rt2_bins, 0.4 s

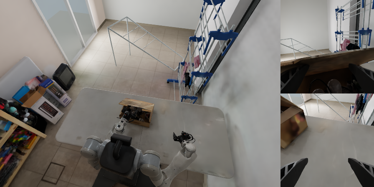R 352 -412 172, 74 30 -60, 37 -93 -1, 82. L 480 59 250, 97 -25 -4, -25 -97 -7, 82. Camera -139 -166 1412, 56 14 -82, 24 -97 0

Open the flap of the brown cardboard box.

0 128 128 128 128 128 128 0 142 126 134 129 129 130 0
